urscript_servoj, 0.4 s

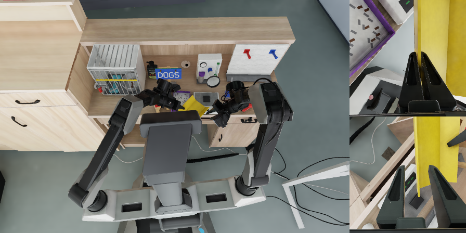R joints 3 109 -54 17 38 -133, 307 -215 166, 12 63 -76, 62 56 56, 26. L joints -37 156 -122 19 -32 -5, 400 -94 102, 1 -75 -66, -64 -52 57, 3. Camera -109 -16 997, 46 -3 -89, -10 -100 -2
servoj([0.0595, 1.8953, -0.9364, 0.2912, 0.6627, -2.3288]) # right
rq_move(192) # right
servoj([-0.6453, 2.7213, -2.1342, 0.3309, -0.5608, -0.0945]) # left
rq_move(248) # left

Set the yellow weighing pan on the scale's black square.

servoj([0.0626, 1.9519, -0.9691, 0.3076, 0.6824, -2.3987]) # right
rq_move(195) # right
servoj([-0.6482, 2.7220, -2.1363, 0.3343, -0.5636, -0.0979]) # left
rq_move(255) # left
